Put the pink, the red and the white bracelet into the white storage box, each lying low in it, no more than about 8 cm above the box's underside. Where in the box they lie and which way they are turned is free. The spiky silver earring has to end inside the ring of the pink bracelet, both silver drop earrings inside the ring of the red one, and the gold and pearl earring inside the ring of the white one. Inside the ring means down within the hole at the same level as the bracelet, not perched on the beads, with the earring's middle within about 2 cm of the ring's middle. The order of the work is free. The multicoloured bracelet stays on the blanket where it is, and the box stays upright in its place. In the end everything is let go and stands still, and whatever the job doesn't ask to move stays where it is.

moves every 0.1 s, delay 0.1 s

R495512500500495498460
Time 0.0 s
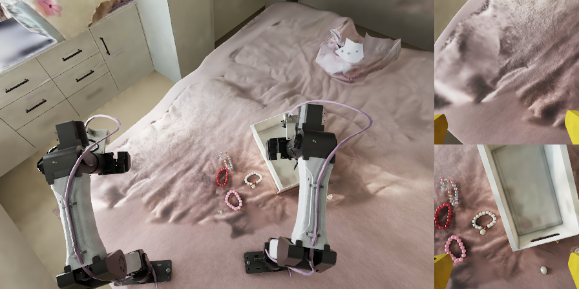C557 R549675356499588548600498506094 L408676345494588547600501510094

R489524500500489496460
R485533500501484494460
R482530502505481493467
R482527505508480492477
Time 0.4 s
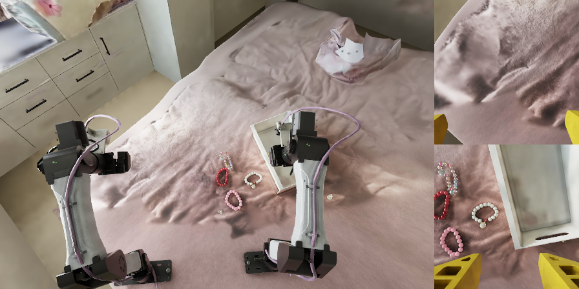C557 R546687354496590543598496517030 L408676345494588547600501510094

R482525508509480492493
R482525509509480492500
R483526510509480492500
R483527509509480492500
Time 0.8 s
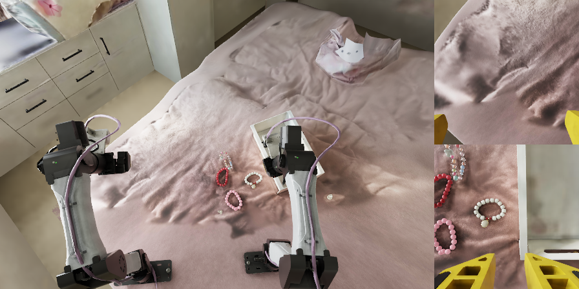C557 R540699354493589545593490535023 L408676345494588547600501510094

R483527509510479492500
R482526509510479492500
R482526510510479492500
R482526510505479492500
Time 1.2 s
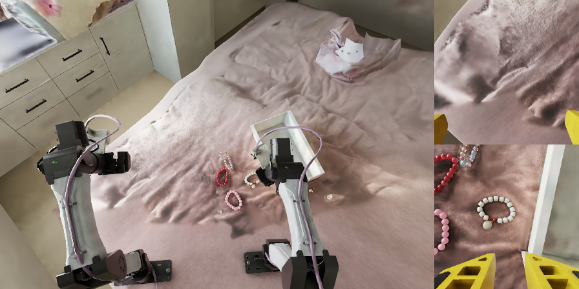C557 R535712354490588546583482552023 L408676345494588547600501510094

R482525509500480493500
R487516509499485494500
R488518506496487495500
R490518502495488495500
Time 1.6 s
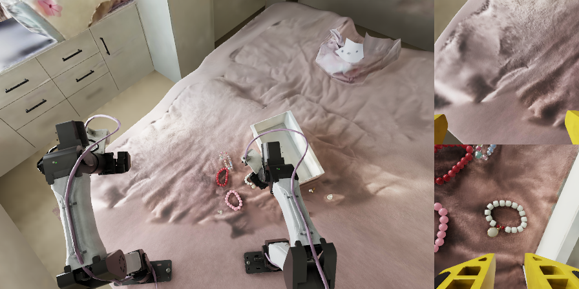C557 R531718355488590543574479564023 L408676345494588547600501510094

R489520500494488496500
R491518499494490496500
R492515499495492497500
R493512499496493498500
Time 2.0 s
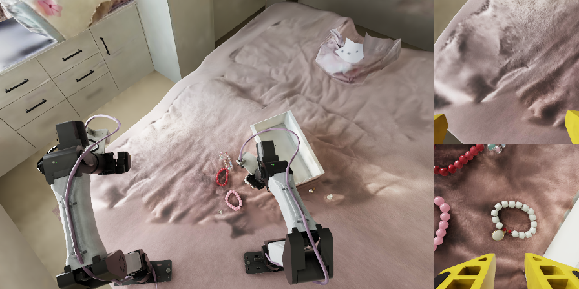C557 R529724356488593535566481572023 L408676345494588547600501510094

R493510499496494499500
R493510499496495499500
R493510498495495499500
R492509498496495499500
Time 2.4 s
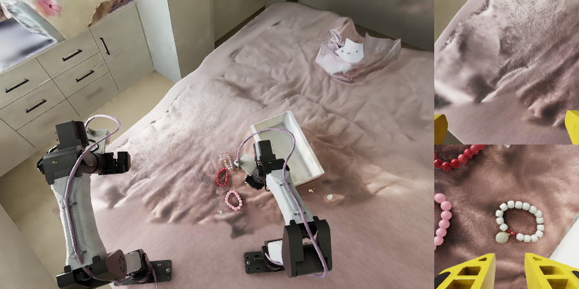C557 R528727356488594532564483575023 L408676345494588547600501510094

R493507499497496499500
R494503499498497500500
R496501500
R497500500
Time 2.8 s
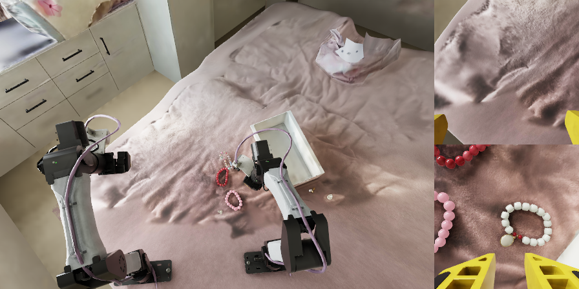C557 R527729355488595529562484577023 L408676345494588547600501510094

R497500500
R497500500
R497499500
R497498500
R498498500
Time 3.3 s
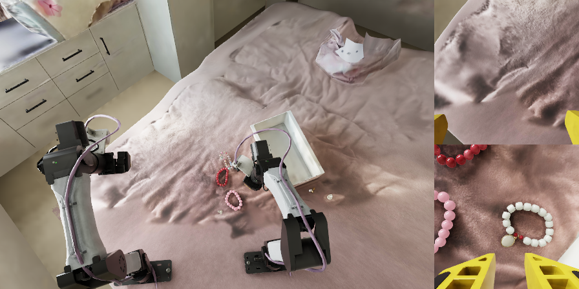C557 R526730355488595528562485577023 L408676345494588547600501510094

R499498500
R499498500
hold
hold
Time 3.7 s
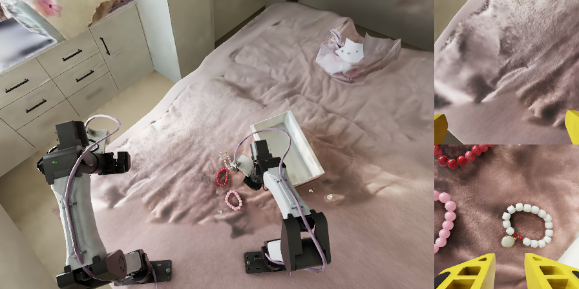C557 R526729355488595528561485578023 L408676345494588547600501510094

hold
hold
R497511505496499500500
R495521510491499499500
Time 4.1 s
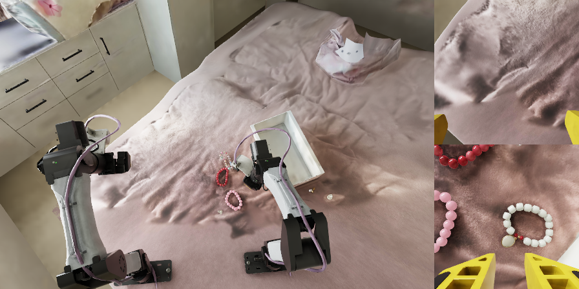C557 R526729355488595528561485578023 L408676345494588547600501510094

R496520509492499499500
R497520507493499499500
R497517506494499499500
R497517508494499499500
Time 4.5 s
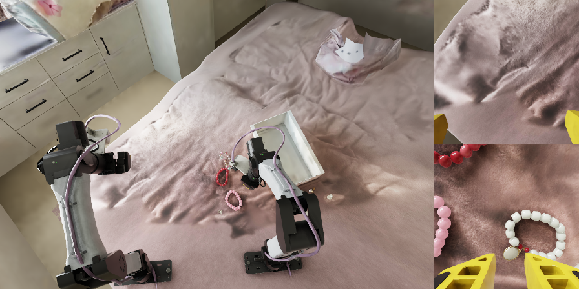C557 R525736357489598518560492580023 L408676345494588547600501510094

R497518505494499499500
R498515503495500500500
R498512502497500500500
R498510502497500500500
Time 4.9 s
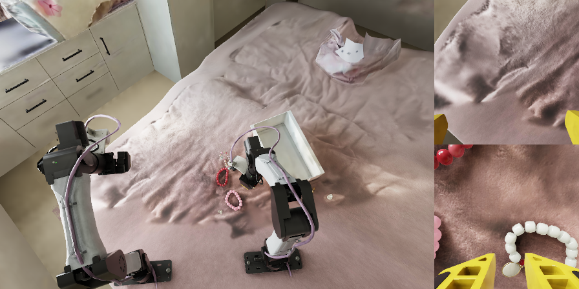C557 R524742359490599510559497580023 L408676345494588547600501510094

R499507501
R499507501498500500500
R499508501498500500500
R498510501497499500500
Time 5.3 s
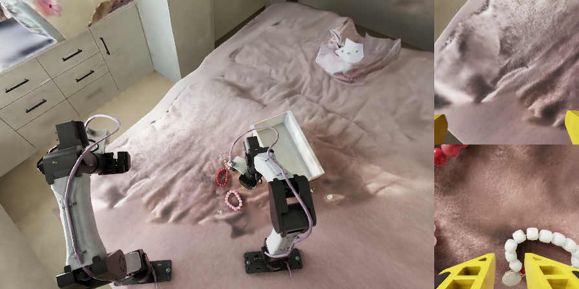C557 R524744359491599507559500581023 L408676345494588547600501510094

R499508501
R499505500
R499502500
hold
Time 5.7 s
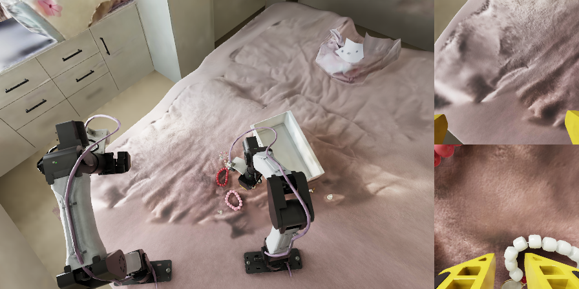C557 R524746359491599506559501581023 L408676345494588547600501510094

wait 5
R500502499
hold
hold
hold
hold
R501501499499500499495
R501501499499500499495
R501500499499500499494
R501499500500501500494
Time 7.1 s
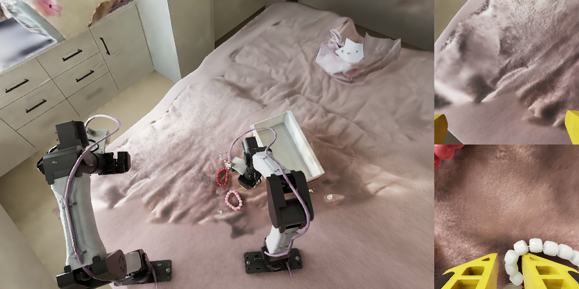C557 R523746359491599505558501581018 L408676345494588547600501510094

R501499500500501500494
R501499501500501500495
R501499501500501500495
R501499501500501500495
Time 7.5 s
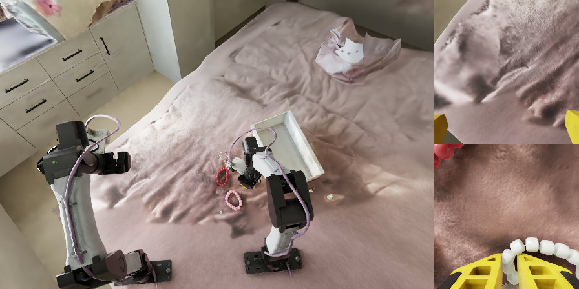C557 R523746359491599505558501581009 L408676345494588547600501510094

R501499501500500500495
R501499501500500500495
R501499501500501500495
R501500500500501500495
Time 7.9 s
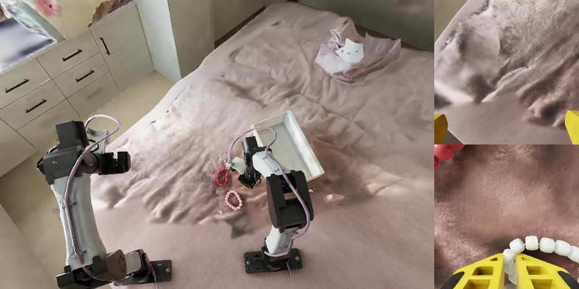C557 R523746360491599506558501581008 L408676345494588547600501510094

R501500499500500500507
hold
hold
hold
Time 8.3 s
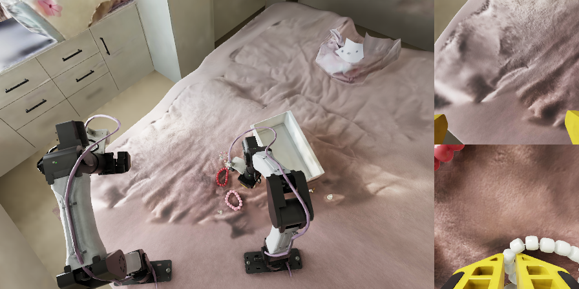C557 R523746360491599506558501581008 L408676345494588547600501510094

R501489499504500500500
R501478499508501501500
R501465500515501502500
R501457499520502504500
R501470498515501503500
R501486499508501502500
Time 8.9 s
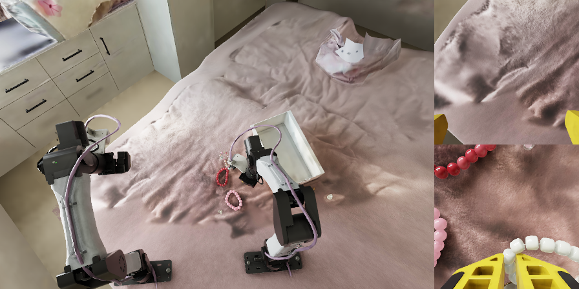C557 R523736360488597519559491581008 L408676345494588547600501510094

R500499501503501501500
R500503500
R500503500
R500503500
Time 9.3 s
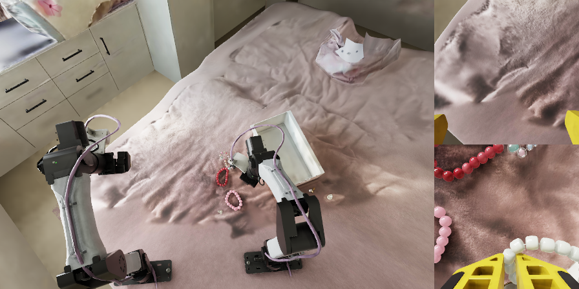C557 R523733359487596523559489580008 L408676345494588547600501510094

R500502500
hold
R500498502
R500498501
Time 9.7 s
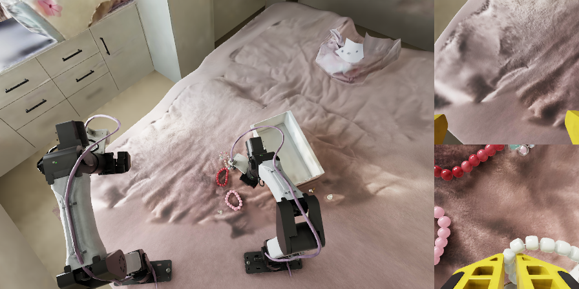C557 R523734359487596524559488580008 L408676345494588547600501510094

hold
hold
hold
hold
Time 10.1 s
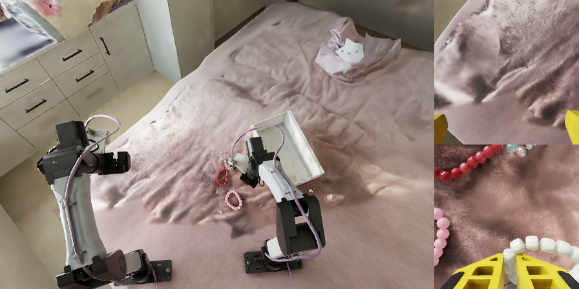C557 R523734360487596524559488580008 L408676345494588547600501510094

hold
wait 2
R503487499507501501500
R505473499514502503500
R511462500519505504500
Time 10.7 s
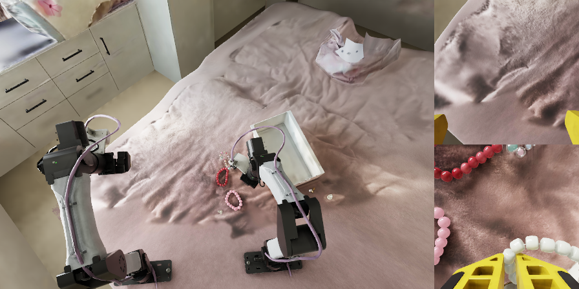C557 R524732359486595527560486579008 L408676345494588547600501510094

R515459504522507504500
R523467506519510503500
R529475506516512502500
R534483508513514502500
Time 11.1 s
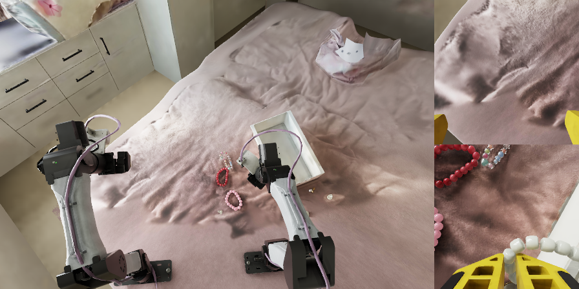C557 R530720358486586548567473569008 L408676345494588547600501510094

R537487509512515501500
R538493510509516501500
R539495512507516501500
R539500513505515501500
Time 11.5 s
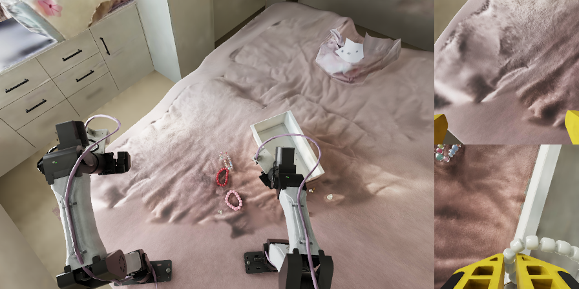C557 R543717359494581558579468552008 L408676345494588547600501510094

R539505514503514501500
R537514515500513502500
R534520516498512502500
R529525517496509503500
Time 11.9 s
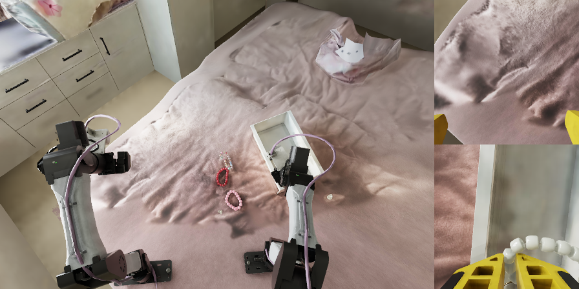C557 R556719362503581559587469538008 L408676345494588547600501510094

R526528518495508503500
R521531519493505504500
R517530521493504504500
R511516520497502502500
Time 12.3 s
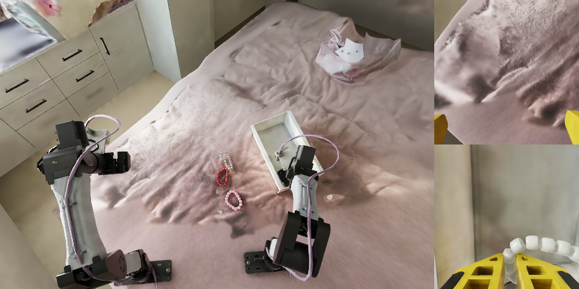C557 R563733364503588547592479533008 L408676345494588547600501510094

R508512521498501502500
R507511519498500501500
R507515519496500502500
R505516515496500502500
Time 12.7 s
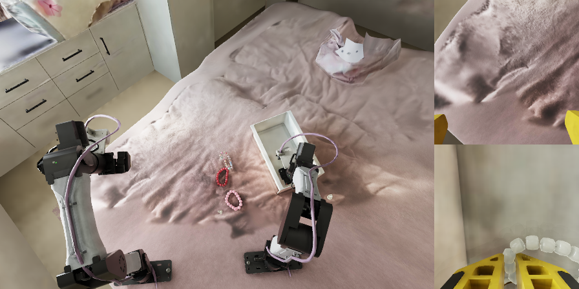C557 R565739367501591541593484534008 L408676345494588547600501510094

R504513514497500501500
R504509513498500501500
R504507513
R503505512
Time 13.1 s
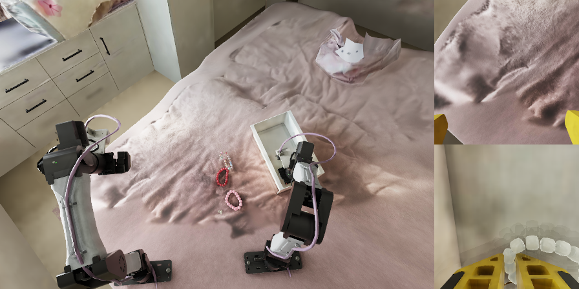C557 R565743368500593537593487534008 L408676345494588547600501510094

R503505511499500500500
R503506511
R503508511498500501500
R502507510
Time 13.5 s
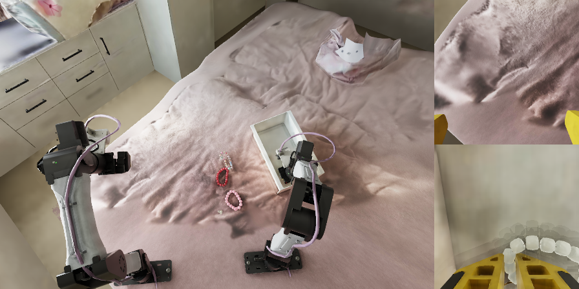C557 R565745369499593536593488534008 L408676345494588547600501510094

R502504509
R501501508
R501500508
R501500508
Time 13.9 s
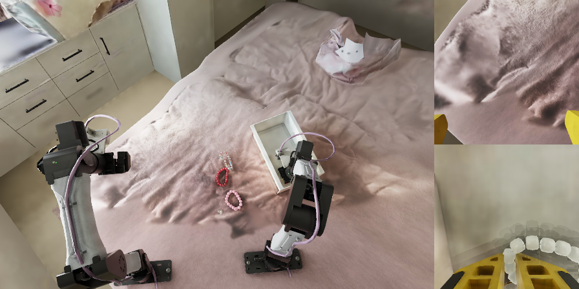C557 R566746369499594535593489534008 L408676345494588547600501510094

R502500508
R502501507
R501501504
R500501502
